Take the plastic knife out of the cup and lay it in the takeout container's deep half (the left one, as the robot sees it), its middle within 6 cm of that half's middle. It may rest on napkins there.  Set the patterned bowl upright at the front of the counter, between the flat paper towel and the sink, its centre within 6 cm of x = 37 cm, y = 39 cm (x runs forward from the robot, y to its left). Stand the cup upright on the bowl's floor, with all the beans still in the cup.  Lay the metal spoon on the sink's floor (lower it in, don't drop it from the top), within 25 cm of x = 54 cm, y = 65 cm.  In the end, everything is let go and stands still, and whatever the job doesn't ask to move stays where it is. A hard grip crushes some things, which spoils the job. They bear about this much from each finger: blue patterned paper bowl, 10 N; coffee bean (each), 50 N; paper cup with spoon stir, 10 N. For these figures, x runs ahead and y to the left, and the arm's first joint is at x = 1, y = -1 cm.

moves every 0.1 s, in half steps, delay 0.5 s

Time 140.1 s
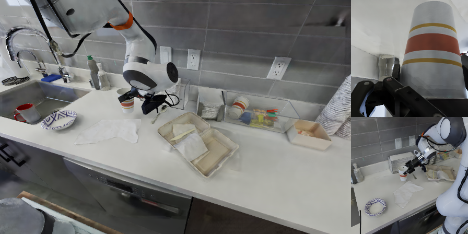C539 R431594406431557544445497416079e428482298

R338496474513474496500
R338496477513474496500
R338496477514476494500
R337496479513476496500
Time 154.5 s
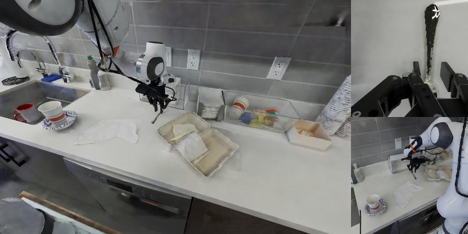C539 R479620411500600500410500543033e439495316

R503512508504500499467
R502510507504500499470
R502510507504500499480
R502510507504500499489
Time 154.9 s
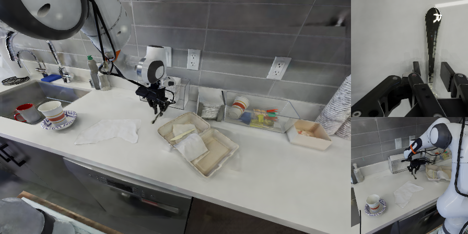C539 R478624410499600498410500544033e440496317

R502510507504500499491
R502510507504500499491
R500510506504500499491
R499510504
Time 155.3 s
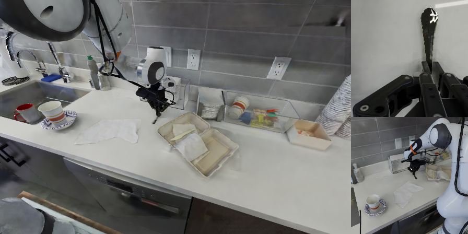C539 R478624410499600498410500544009e440497317

R497510500
R496510499
R496510496
R486508486497500500495
